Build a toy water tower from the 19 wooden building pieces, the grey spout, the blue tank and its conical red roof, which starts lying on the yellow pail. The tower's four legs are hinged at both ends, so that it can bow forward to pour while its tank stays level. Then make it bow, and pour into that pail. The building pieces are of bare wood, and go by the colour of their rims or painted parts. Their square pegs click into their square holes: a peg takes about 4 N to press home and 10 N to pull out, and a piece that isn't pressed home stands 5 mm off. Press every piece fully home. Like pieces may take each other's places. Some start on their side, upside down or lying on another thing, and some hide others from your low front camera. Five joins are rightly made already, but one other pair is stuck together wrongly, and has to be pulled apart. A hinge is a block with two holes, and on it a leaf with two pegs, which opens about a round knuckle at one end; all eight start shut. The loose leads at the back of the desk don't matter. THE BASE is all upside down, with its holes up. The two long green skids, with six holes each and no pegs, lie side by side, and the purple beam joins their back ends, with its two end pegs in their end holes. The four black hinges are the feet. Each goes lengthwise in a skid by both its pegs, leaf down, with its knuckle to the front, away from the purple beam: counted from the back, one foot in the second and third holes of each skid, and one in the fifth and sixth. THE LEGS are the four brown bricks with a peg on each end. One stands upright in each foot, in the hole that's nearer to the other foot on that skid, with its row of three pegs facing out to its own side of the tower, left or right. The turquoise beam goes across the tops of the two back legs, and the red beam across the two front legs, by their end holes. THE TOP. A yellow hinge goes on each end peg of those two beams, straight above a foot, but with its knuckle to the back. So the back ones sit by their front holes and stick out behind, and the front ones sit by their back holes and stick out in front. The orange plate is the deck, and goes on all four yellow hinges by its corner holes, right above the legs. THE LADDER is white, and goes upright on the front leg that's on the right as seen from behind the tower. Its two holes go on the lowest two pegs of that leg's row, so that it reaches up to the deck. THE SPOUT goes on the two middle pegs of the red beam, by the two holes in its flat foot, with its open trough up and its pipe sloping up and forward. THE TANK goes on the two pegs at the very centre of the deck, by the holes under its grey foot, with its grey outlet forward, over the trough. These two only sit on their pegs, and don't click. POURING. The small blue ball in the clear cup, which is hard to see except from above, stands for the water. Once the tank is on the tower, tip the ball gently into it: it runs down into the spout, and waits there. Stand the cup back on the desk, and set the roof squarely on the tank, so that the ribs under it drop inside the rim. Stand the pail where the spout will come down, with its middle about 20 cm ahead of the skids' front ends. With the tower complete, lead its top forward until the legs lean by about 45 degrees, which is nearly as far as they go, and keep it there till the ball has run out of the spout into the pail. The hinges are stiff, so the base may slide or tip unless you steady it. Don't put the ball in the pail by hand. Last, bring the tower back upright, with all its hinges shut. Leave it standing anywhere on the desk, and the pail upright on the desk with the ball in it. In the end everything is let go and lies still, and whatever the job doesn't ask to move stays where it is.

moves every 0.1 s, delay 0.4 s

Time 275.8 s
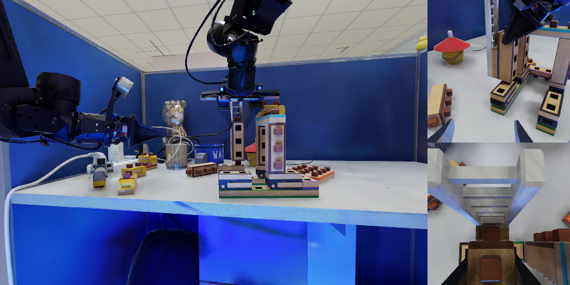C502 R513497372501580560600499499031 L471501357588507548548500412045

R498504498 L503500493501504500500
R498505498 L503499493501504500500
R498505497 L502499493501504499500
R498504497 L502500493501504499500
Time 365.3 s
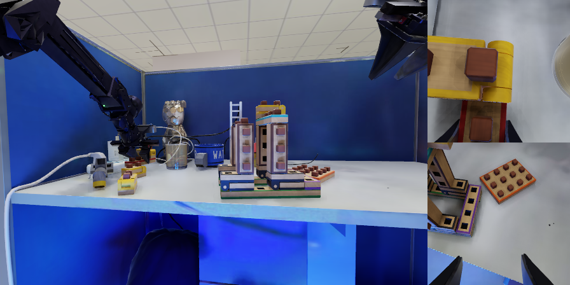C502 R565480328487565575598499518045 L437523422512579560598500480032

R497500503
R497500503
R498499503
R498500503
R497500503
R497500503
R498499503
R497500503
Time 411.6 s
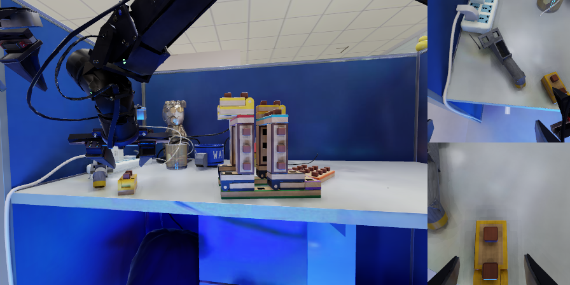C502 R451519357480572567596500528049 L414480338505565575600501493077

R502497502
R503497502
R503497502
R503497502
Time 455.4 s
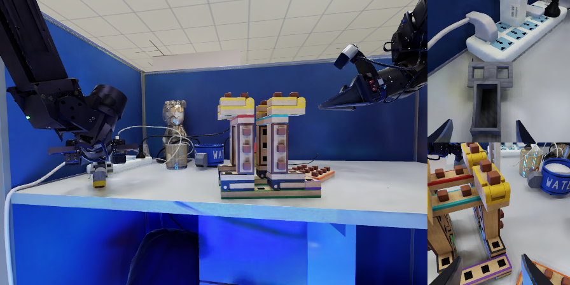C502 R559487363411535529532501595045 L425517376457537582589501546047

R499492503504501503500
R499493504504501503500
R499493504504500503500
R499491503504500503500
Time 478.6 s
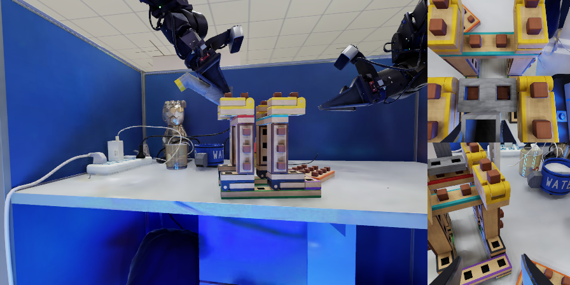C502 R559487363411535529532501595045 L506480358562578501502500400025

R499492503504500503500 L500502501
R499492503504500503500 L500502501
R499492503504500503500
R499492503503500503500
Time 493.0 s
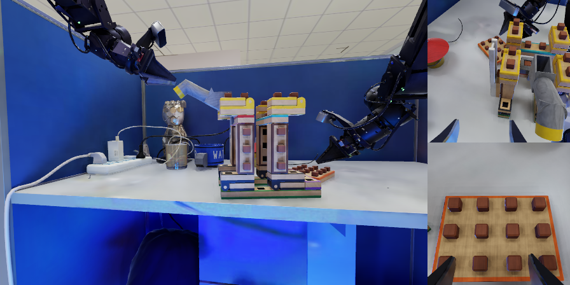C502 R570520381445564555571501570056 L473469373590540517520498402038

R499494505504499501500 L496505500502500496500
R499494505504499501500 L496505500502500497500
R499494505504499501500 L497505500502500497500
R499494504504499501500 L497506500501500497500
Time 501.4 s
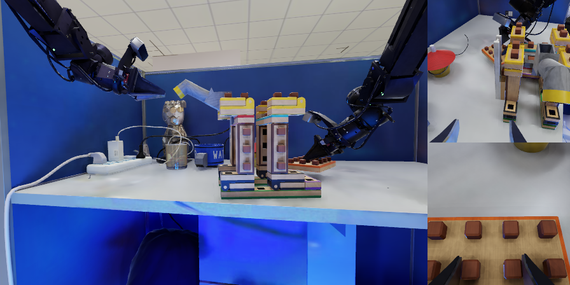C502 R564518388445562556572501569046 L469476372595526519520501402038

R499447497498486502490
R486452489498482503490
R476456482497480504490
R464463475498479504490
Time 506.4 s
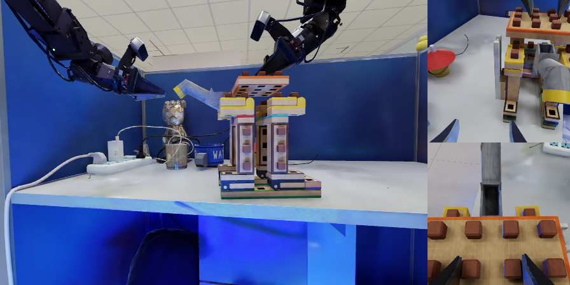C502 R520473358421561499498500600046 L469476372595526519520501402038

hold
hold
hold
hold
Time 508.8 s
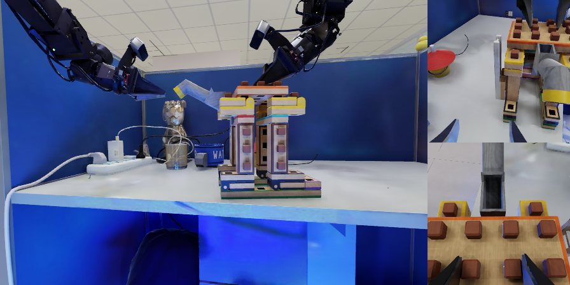C502 R520477358420560498498500600046 L469476372595526519520501402038

R517546498492501482490
R519550497491501479490
R522555496490501477490
R522554497491501477490
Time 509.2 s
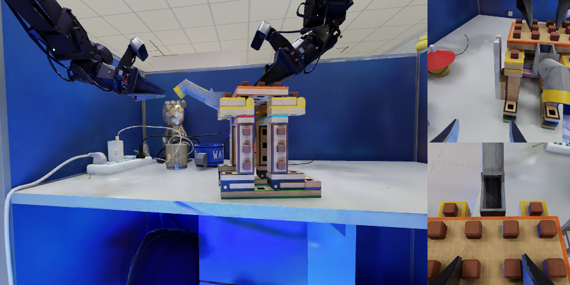C502 R520477358419558498498501600046 L469476372595526519520501402038

R521552497492501478490
R516535499495501483490
R511521501499501487490
R506511501500501491490
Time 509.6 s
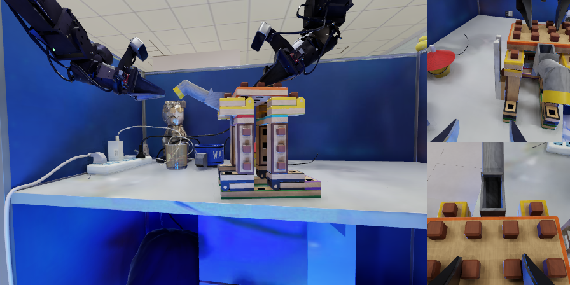C502 R520479358419558497497502600046 L469476372595526519520501402038

R501501501502500496490
R502502501501500496490
R502504501501500496490
R502504500501500497490
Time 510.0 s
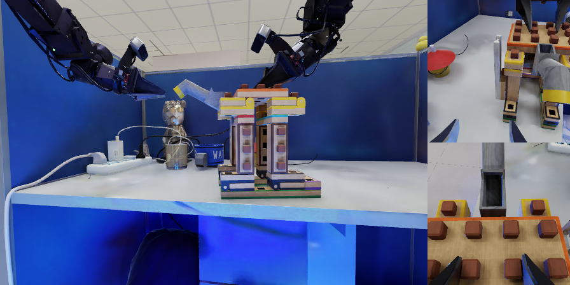C502 R520479358419558497497502600046 L469476372595526519520501402038

R502504501500500497490
R502503501500500497490
R502503500500501497490
R502503500
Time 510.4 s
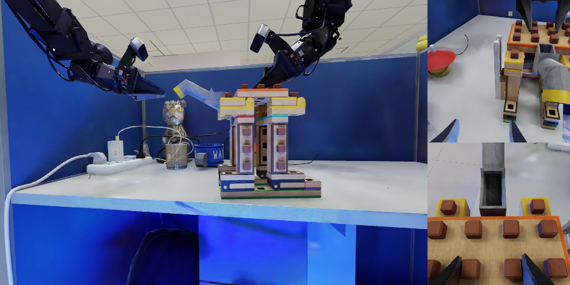C502 R520479358420560497497501600046 L469476372595526519520501402038

R502504501
R502503501
R502503501
R502504501
R502504501
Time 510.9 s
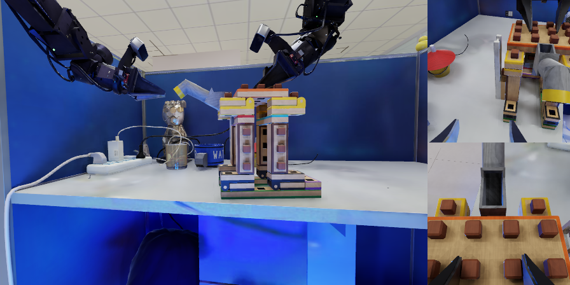C502 R520479358420560498498501600046 L469476372595526519520501402038

R502503501
R502503501
R502503501
R502503501
R502503501
R502503501
R502503501
R501503501
R502503501
R502503501
R502503501
R502503501
R502503501
R502503501500500498514
R501502500500500499512
R500501500500500500508
R499501499
R499501499
hold
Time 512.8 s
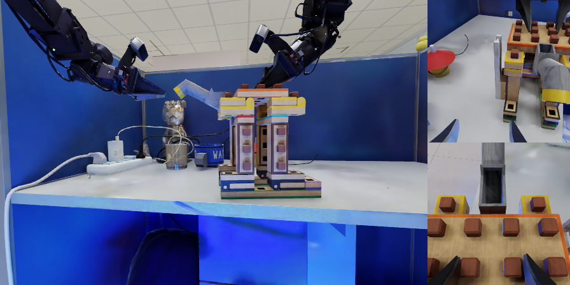C502 R520479358422562498497499600056 L469476372595526519520501402038

hold
hold
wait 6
R507495499 L499503508497495504500
R514490499 L497507516495490508500
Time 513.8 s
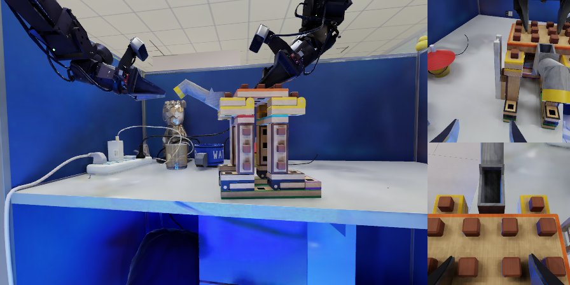C502 R520479358422562498498500600056 L469476372595526519520501402038

R522481499 L499517523494486510500
R526473499 L504525524493486511500
R518478497 L505521519495490508500
R515479491499504499500 L506520521496488507506
R517476488498511496500 L507522525497485508506
R512478490499509497500 L506516520499488506500
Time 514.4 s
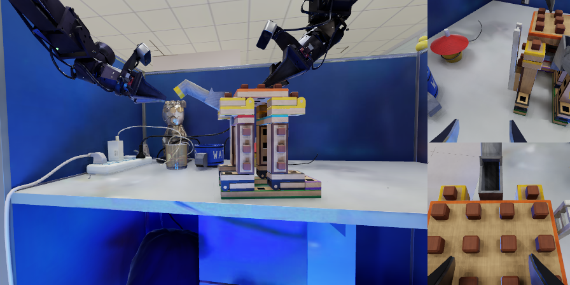C502 R526476359423564498498501600056 L468480378589536528531497405038

R511484490499512497500 L505517521499487506500
R513491489498515495500 L507521525498484506500
R509490493500512497500 L504517520498488505500
R508491494500513498500 L506514520500487504505
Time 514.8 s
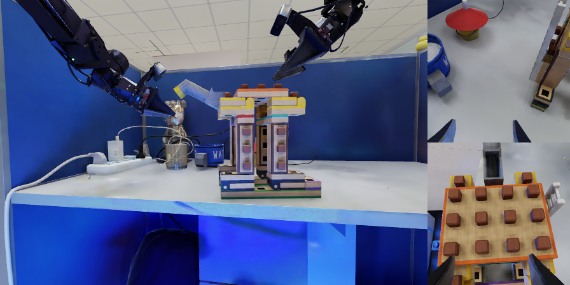C502 R535468356427568504506500600056 L472490385579547538546495411043

R511496492499516497500 L507514525501483504505
R515494490501519496500 L506519529501479504500
R514494491502520496500 L509519527501479503500
R514497492502521498500 L508515528503478502500
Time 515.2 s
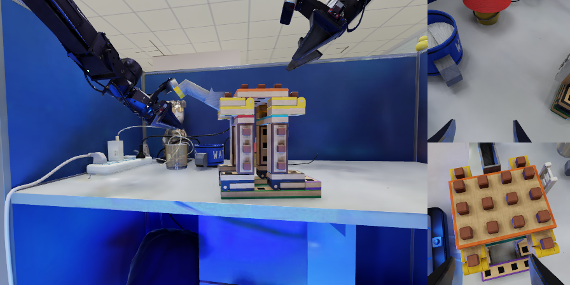C502 R539467352434574513522503597056 L474497391570553547558496419045

R514498492502522499500 L508513527504478501500
R513498493503522500500 L508512526505478499500
R513499493504521501500 L508511526505478497500
R512499494505520502500 L510512529506479497500
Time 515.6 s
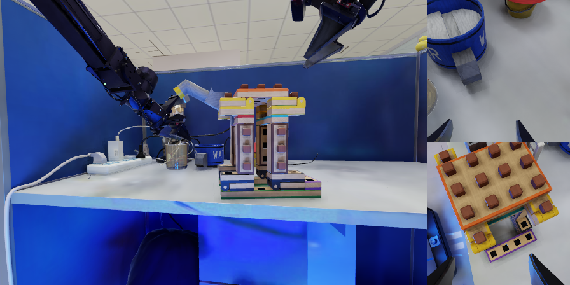C502 R545467348444578526543500590056 L477506399556557560574499433047

R512499494505519502500 L511513532506481496500
R508497498504513502500 L507508524505487497500
R508499497505514503500 L500499513504492498500
R510502495506517504500 L498492507503496499500
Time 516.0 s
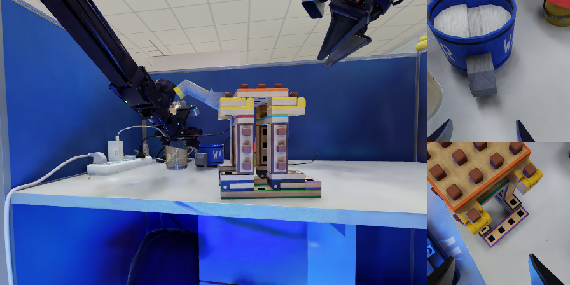C502 R551469343456579542565497576056 L482514407539555574588501453047

R513502492507520505500 L498491505503497499500
R513502493508520506500 L498493504502498500500
R513504492509519506500 L498494504502498500500
R512504493509518506500 L498494503
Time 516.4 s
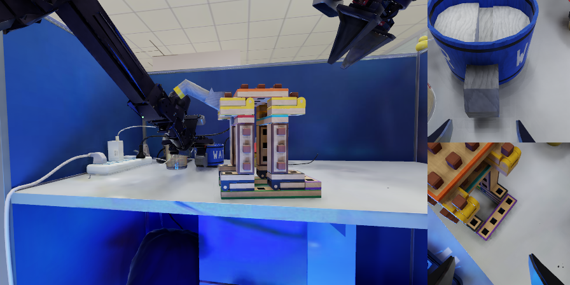C502 R555471340465578552580495560056 L485519413530552580593500464047

R507500497507512505500 L498495503
R504500498506508504500 L498495503
R502501497505505504500 L498495503
R502501496504505503500 L498495503
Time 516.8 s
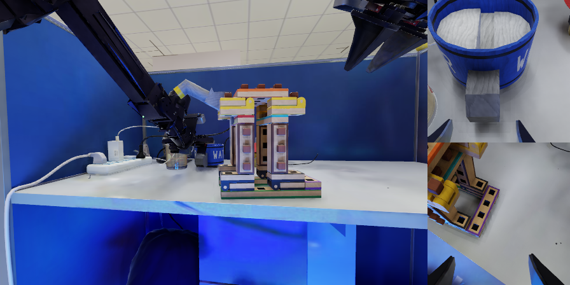C502 R562476334479572566593495535056 L485518413530552580594500465047

R501500498504504503500 L498495503
R501499499504503503500 L498495503
R500498499504502503500 L498496502
R500498499505502502500 L499497502
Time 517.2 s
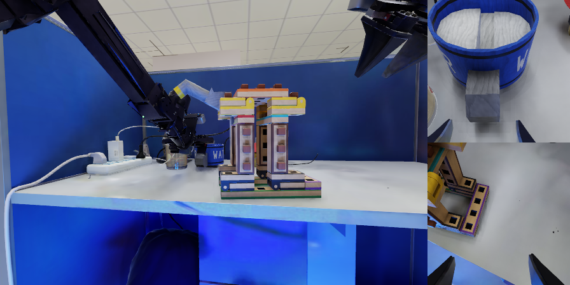C502 R564479331483569570597497526056 L485518413530552580594500465047

R500499499504502502500 L500497501
R500497501504502502500 L500498501
R499495503503501502500 L500498501
R498494504503500501500 L500498501
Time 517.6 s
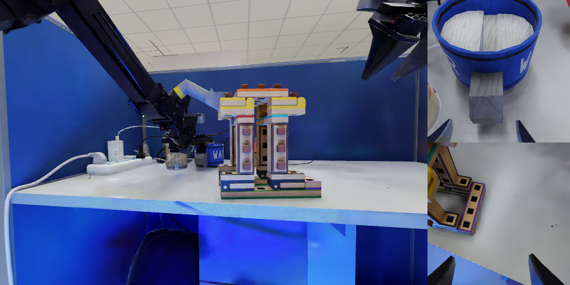C502 R564481329485567573598498522056 L485517414529551581594500466047

R498493504503499501500 L500498501
R498493504503499501500 L500498501
R497493503503498501500 L500498501
R496493503503498501500
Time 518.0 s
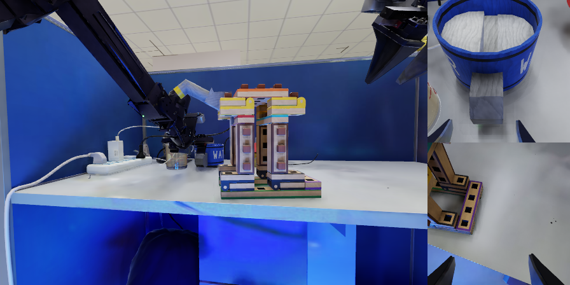C502 R565482328487566574598499519056 L485517414529551581594500466047

R496493503503498502500
R497494504503498502500
R496494504503498501500
R496493504503498501500
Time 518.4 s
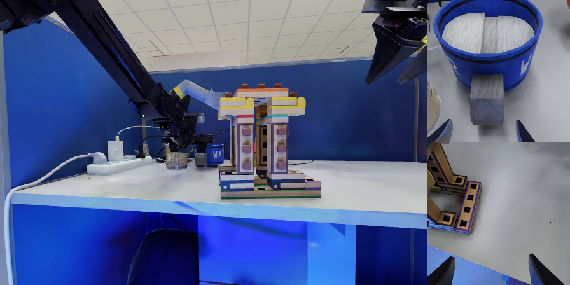C502 R565482328487566574598498518056 L484517414529551581594500466047

R497493504503499501500
R497493503503499501500
R498493503503499501500
R498494504502499501500
R497494504502498501500
R497493503503498501500
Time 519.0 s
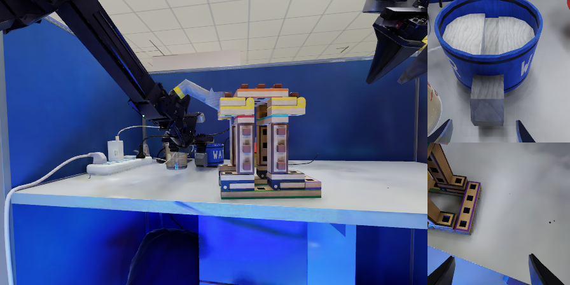C502 R566482328488566574598498518056 L484517414529551581594500466047

R496492503503498501500
R496493503503498501500
R497493503503498501500
R497493503503498501500
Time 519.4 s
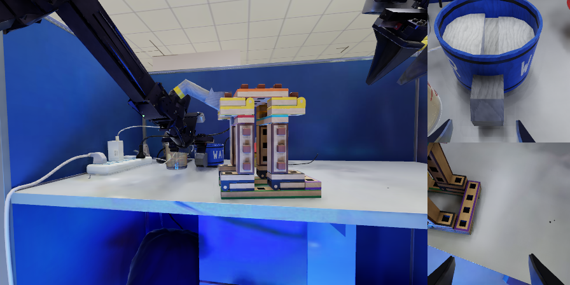C502 R566482328488566574598499518056 L485517414529551581594500466047

R496493503502498502500
R496494503502498502500
R495494503503498501500
R496493503503498501500
R497493504503499501500
R497493504503498501500
R498493504503499501500
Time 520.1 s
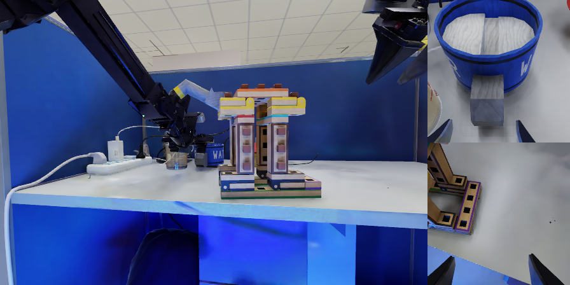C502 R566482328487566574598499518056 L485517414529551581594500466047

R497493503503498501500 L503506509
R496493503502498501500 L507512518
R496493504502498501500 L507518519
R497493503503498501500 L505520515498499501500
R497493503503499501500 L502514512
R496493503503498501500 L501510510
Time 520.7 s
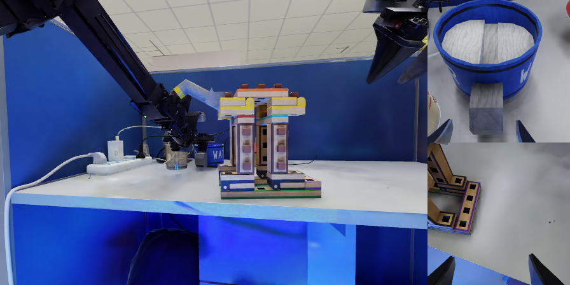C502 R566482328488566574598498518056 L486517418529548583594500466047

R498494503503499501500 L500508505
R497493503503499501500 L498506501
R497493504502498501500 L498505500499500501468
R498493504502499501500 L498504500499500501468
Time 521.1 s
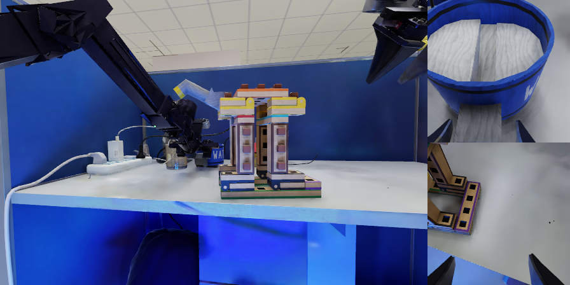C502 R566482328488566574598498518056 L489521424529549582594500467047

R497493503503498501500 L498504500499500501481
R496492503503498501500 L498504499499500501486
R496493503503498501500 L498504499499500501486
R497493503503498502500 L498504500499500501486
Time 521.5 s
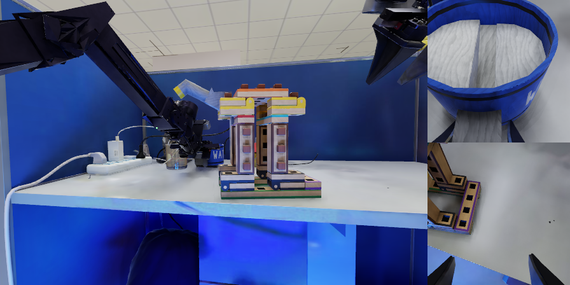C502 R566482328488567574598498518056 L489522424529549582594500467030

R497493503503498501500 L498496499
R496493503503498501500 L498488499
R496493503502498501500 L498482499
R497494504502498501500 L498475499
R497494503502499501500 L499478501
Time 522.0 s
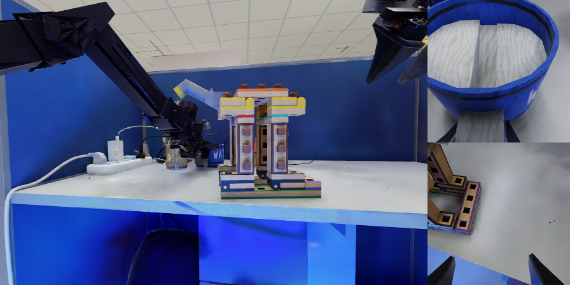C502 R566482328487566574598499518056 L489522424529549582594500467030

R497493503503498501500 L499482502
R498492503503499501500 L499489502
R496493503503498501500 L499491502
R496493503503498501500 L499491502
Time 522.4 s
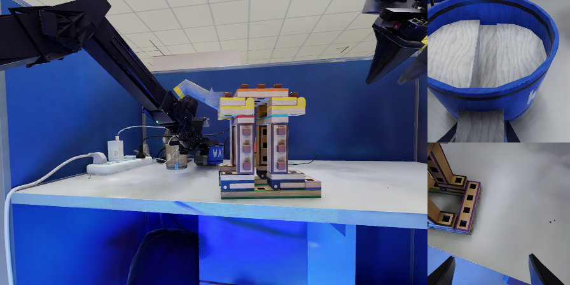C502 R566482328487566574598499518056 L488519423528552581594501467030

R497493503503498501500 L499490502
R497493503503498501500 L499490502
R496493503503498501500 L500490502
R496493503502498502500 L500490502
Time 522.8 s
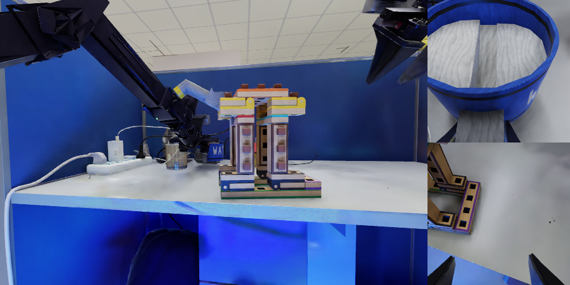C502 R566482328488566574598499518056 L488518423528552581594501467030

R497494504502498501500 L499490502
R496494503503498501500 L499490502
R496492503503498501500 L500490502
R497493503503498501500 L499490502
R497493503503498501500 L499490502
R496493503503498502500 L500490502
R496493504502498502500 L499490502
R496493504502498501500 L499490502
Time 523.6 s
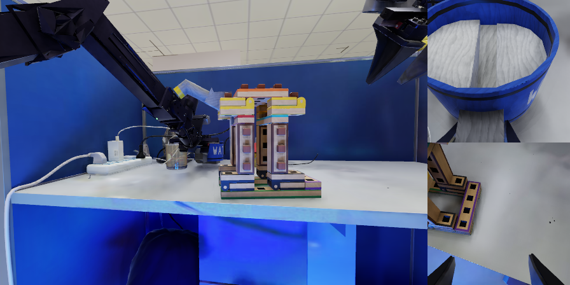C502 R566482328487566574598499518056 L488518423528552581594501467030

R496493503503498501500 L500490502
R496492503503498501500 L500490502
R497493503503498501500 L499490502
R497493503503499501500 L499490502
R496493503503498501500 L499490502
R497493503503499501500 L499490502
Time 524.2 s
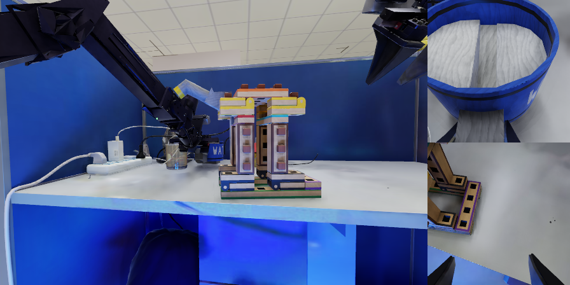C502 R566482328487566574598499518056 L488518423528552581594501467030

R497493504502499501500 L500490502
R498494504 L500490502
R498494503503499501500 L499490502
R497492503503498501500 L499490502
R497493503503498501500 L499490502
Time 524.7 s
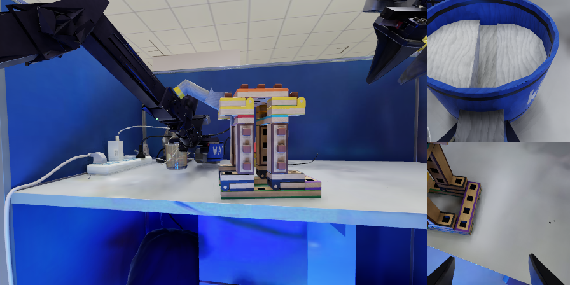C502 R566482328488566574598498518056 L488518423528552581594501467030

R496493503503498501500 L500490502
R496493503503498501500 L500490502
R497493503502498501500 L499491502
R497493504502498501500 L499491502
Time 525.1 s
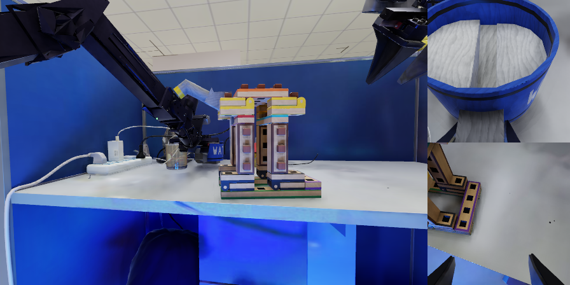C502 R566482328488566574598498518056 L488518423528552581594501467030

R496493503503498502500 L499491502
R496493503503498502500 L500491502
R496493503503498501500 L500492502
R496493503503498501500 L499494502
R496494503503498501500 L499494501
R497494503502498501500 L499495501
R497494504502498501500 L500495501
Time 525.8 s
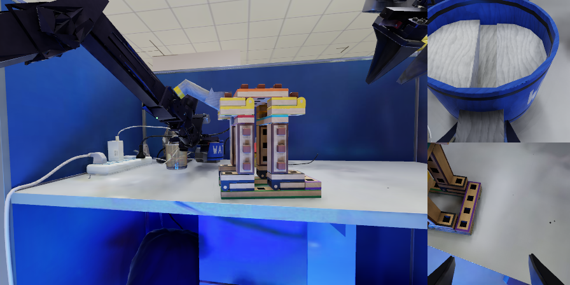C502 R565482328487566574598499518056 L488517424528551581594501467030

R497493504503498501500 L500496501
R496492503503498501500 L500496501
R496492503503498501500 L500496501
R497492503503498501500 L500496501
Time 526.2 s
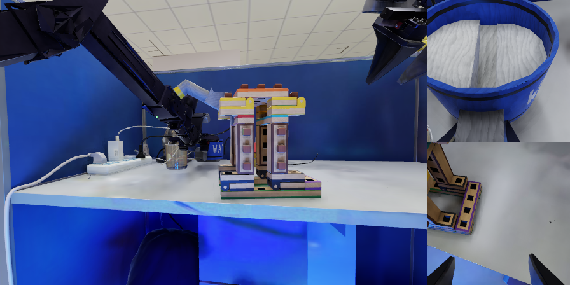C502 R566482328487567574598499518056 L488516424528551581594501467030

R497492503503499501500 L500496501
R492481507509496505500 L499475501500504501490
R489469511516494508500 L498453500500508503490
R485468513518492509500 L503446494500512503490
R485474512517492508500 L506451488500513503490
R487478511515492507500 L507467484498514505490
R488477510515492506500 L509474479497515505490
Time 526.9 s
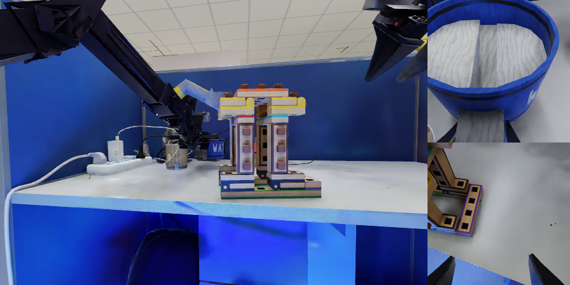C502 R564478329484560578598501520056 L489510423530553579593502463030

R487477508516491506500 L511472476497516504490
R487478506516491505500 L511470477498515503490
R487478504516491504500 L511470475499515502490
R487478502516490504500 L512473471499516502490
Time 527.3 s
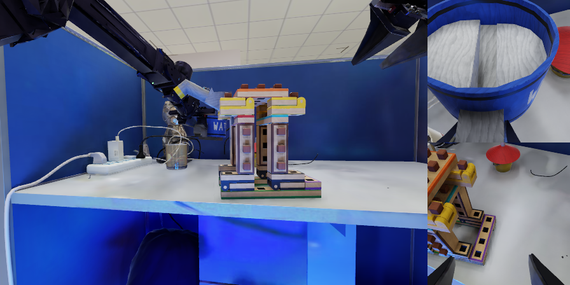C502 R561472333474545585596504527056 L489494420540555574586506450030

R487479500515491504500 L512475472498515502490
R487483494515490503500 L512475471499516501490
R487487489515490502500 L511476468499516501490
R487490488514490501500 L510478469499516500490
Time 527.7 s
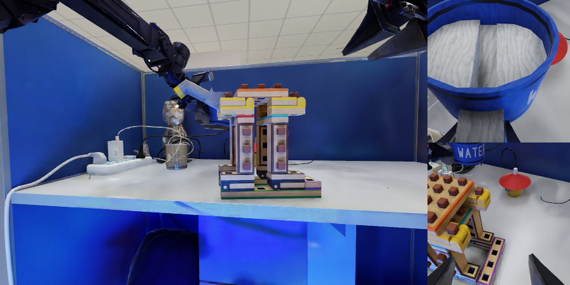C502 R558469334466532588594504535056 L492484413549557566578507437030

R490490492510492500500 L511478467499516500490
R494490496506495500500 L511478465499517499490
R496491498504497500500 L510479466499516499490
R496492499503498500500 L511479464499517498490
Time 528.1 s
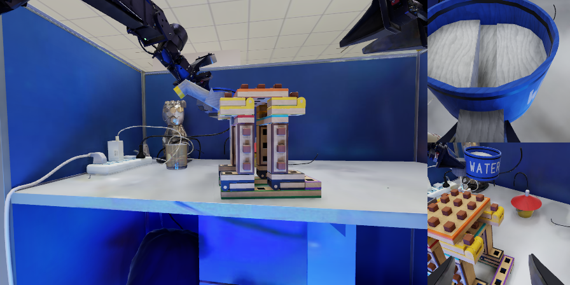C502 R555467332457517589590502543056 L495474403558559556565507425030

R497492499503498500500 L510480462499517497490
R498492499503498500500 L510483464498516497490
R497492499503498500500 L510484463499517496490
R496493499502497500500 L510486461498518496490
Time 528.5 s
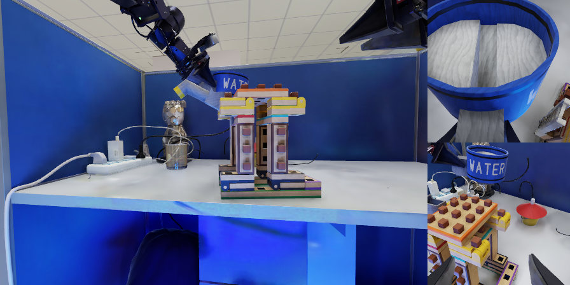C502 R554466331454513588589500546056 L498466392567559545551507414030

R497493499502498500500 L509487464498516496490
R497493499502498500500 L510489462498517495490
R497493499503498500500 L510491459498518494490
R497493499503498500500 L509494466498516495490
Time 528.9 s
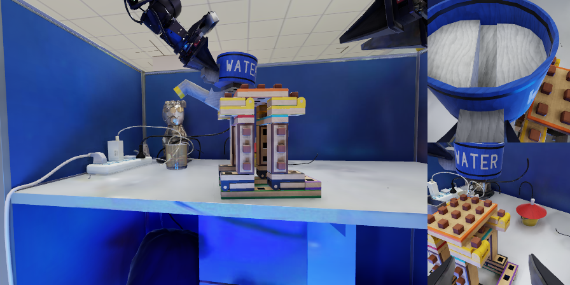C502 R554466331454512588589500546056 L500458379577556531533505406030

R497492499503498500500 L509503472498514495490
R497492499502498500500 L508513476497512496490
R497492499502498500500 L509513478497511496490
R497492499502498500500 L508508481498510496490
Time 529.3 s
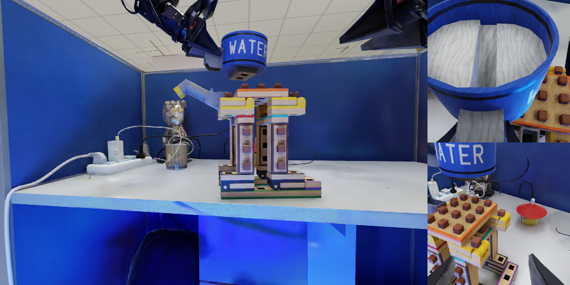C502 R554466331454512588589500546056 L503454367584552516517504401030

R497492499503498499500 L506502486499508496490
R497493499503498499500 L505503491499505496490
R498494499 L504505493499504497490
R498494499 L504506493498504497490
